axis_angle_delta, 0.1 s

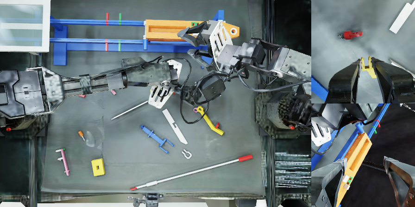R 166 -90 280, 31 73 -61, 45 45 77, 60. L 75 -39 58, -11 -5 -99, -89 44 8, 17. Camera 10 -13 839, 2 0 -100, 0 -100 0

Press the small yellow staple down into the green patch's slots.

right position: 0.0 0.0 0.0; gripper: 6.1
left position: -2.0 0.8 0.8; rotation: 0.10 0.54 0.83 10.2; gripper: 0.0
